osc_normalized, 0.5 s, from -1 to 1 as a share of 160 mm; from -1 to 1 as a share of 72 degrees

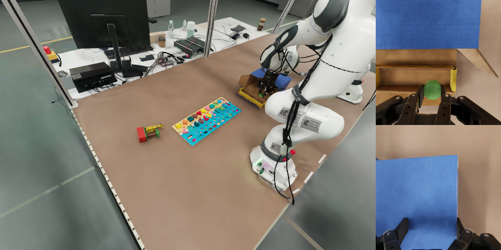R 366 -85 117, -1 23 -97, 4 -97 -23, 80. L 299 153 84, 0 0 -100, -100 -4 0, 32. Camera -58 1153 752, 48 -46 -75, -63 -77 8

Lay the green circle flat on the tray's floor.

[0.000, 0.000, 0.000, 0.000, 0.000, 0.000, -0.82, -0.030, -0.012, -0.207, 0.000, 0.000, 0.000, 1.00]
